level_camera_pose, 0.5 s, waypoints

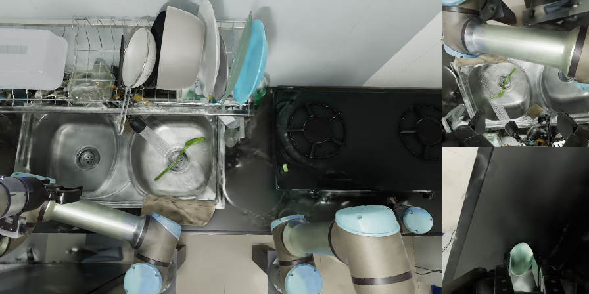R 690 1272 41, 29 95 12, -37 0 93, 29. L -381 837 90, 18 96 21, -97 13 22, 87. Camera 1295, 2 97 23, 100 -2 0
R673818260529595512463500593029 L405709272518596521403513522087

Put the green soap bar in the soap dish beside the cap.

R666799259529595512461500592000
